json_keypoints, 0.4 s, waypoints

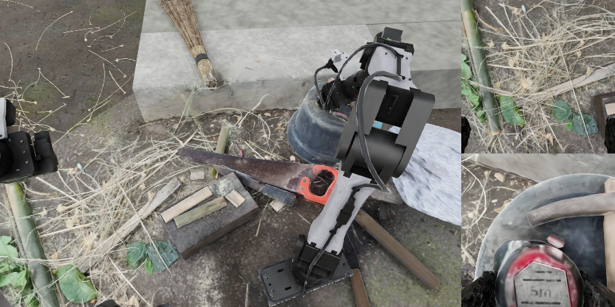R 367 -442 194, 49 11 -87, 12 -99 -6, 59. L 267 254 356, 45 1 -90, 1 -100 0, 94. Camera -100 7 795, 53 -18 -83, -32 -95 0
{"right": {"points": [308.3, -455.7, 297.8, 362.3, -403.0, 196.4, 371.8, -481.5, 191.6]}, "left": {"points": [213.9, 253.0, 463.0, 268.1, 196.8, 355.6, 266.6, 310.8, 355.6]}}

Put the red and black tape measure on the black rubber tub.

{"right": {"points": [309.9, -454.2, 297.4, 370.4, -419.1, 198.0, 375.8, -456.8, 195.3]}, "left": {"points": [213.8, 252.9, 463.2, 268.0, 196.6, 355.7, 266.6, 310.6, 355.8]}}
